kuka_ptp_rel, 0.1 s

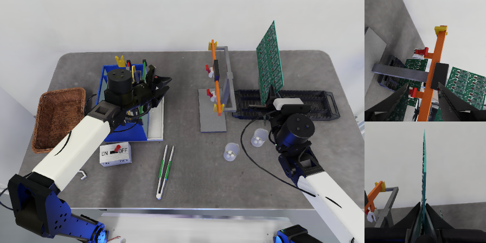R joints 16 68 45 22 15 6, 405 -233 322, 100 4 -2, 3 -99 -11, 2. L joints -19 91 76 -7 23 -79, 443 81 286, 66 -65 -37, 27 -26 93, 31. Camera -7 5 870, 47 4 -88, 4 -100 -2

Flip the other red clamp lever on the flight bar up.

R: PTP_REL {A1 -2.43, A2 0.88, A3 -0.74, A4 0.91, A5 -1.94, A6 -0.47}
R: GRIP(0.0)
L: GRIP(31.6)
